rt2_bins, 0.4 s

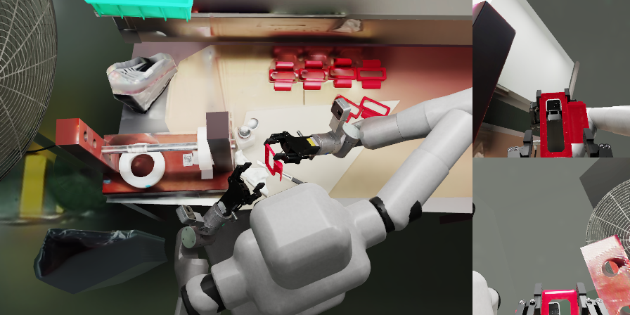R 241 -59 354, 12 81 57, 95 7 -31, 39. L 211 13 290, 27 -73 63, -95 -9 29, 59. Camera 49 130 1379, 20 -9 -98, -41 -91 0

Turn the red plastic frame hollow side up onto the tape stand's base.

0 127 129 131 132 126 129 135 128 127 128 126 129 128 42
